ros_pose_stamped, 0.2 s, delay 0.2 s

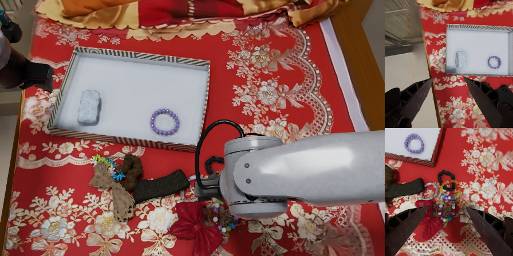R 354 -46 77, 26 0 -97, -4 -100 -1, 77. L 552 317 172, 23 -5 -97, -18 -98 0, 69. Camera 104 47 786, 49 -4 -87, -8 -100 0
right_pose: {position: {x: 0.3540, y: -0.0456, z: 0.0771}, orientation: {x: -0.991, y: 0.019, z: -0.132, w: 0.004}}
right_gripper: {position: 0.0769}
left_pose: {position: {x: 0.5516, y: 0.3171, z: 0.1720}, orientation: {x: 0.989, y: -0.088, z: 0.119, w: 0.013}}
left_gripper: {position: 0.0689}

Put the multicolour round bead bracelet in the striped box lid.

right_pose: {position: {x: 0.3376, y: -0.0543, z: 0.0655}, orientation: {x: -0.991, y: 0.047, z: -0.126, w: -0.006}}
right_gripper: {position: 0.0772}
left_pose: {position: {x: 0.5478, y: 0.3252, z: 0.1788}, orientation: {x: 0.989, y: -0.090, z: 0.120, w: 0.009}}
left_gripper: {position: 0.0701}
